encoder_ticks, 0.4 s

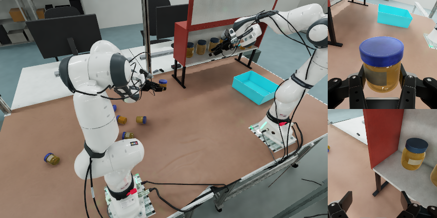R joints 10 -12 0 -137 74 153 -95, 591 -372 356, 58 56 -60, 69 -72 -1, 88. L joints -4 10 -23 -130 -92 128 123, 460 93 258, 0 -92 -39, -98 -8 19, 53. Camera -399 491 950, 66 -31 -69, -42 -91 1
2159,1912,2048,494,2896,3791,967,88,2008,2162,1782,570,996,3501,3450,53

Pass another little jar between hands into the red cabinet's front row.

2238,1892,2111,486,2904,3739,957,88,2003,2245,1762,662,883,3455,3644,12
